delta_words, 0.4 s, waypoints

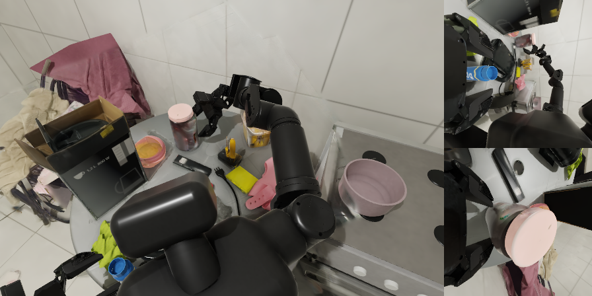R -138 737 802, -64 76 -5, -40 -29 87, 82. L -279 645 194, 67 32 67, 71 0 -71, 82. Camera 808, -1 73 68, 100 1 0

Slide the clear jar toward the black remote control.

R left 24 down 1 near 16 ccw 1 L right 0
